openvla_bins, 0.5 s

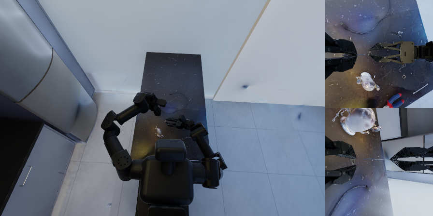R 38 120 1361, -83 -11 55, 40 -80 44, 19. L -27 56 1285, 31 57 76, -40 80 -44, 1. Camera 1307, 1 -48 -88

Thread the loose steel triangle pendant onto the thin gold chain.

128 128 128 128 128 128 39 145 133 132 128 128 128 0
